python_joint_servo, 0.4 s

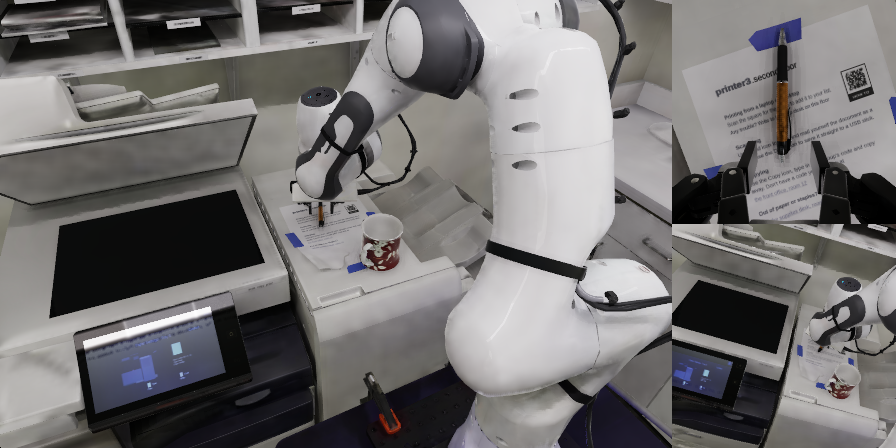R joints -6 26 5 -121 -26 161 45, 638 -3 37, 25 -11 -96, -40 -91 0, 48. Camera -184 358 710, 70 -34 -63, -44 -90 0
arm.servo_j([-0.105, 0.453, 0.093, -2.105, -0.454, 2.803, 0.784])
arm.gripper.move(0.048)

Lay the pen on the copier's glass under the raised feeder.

arm.servo_j([-0.090, 0.525, 0.067, -2.074, -0.484, 2.845, 0.811])
arm.gripper.move(0.047)
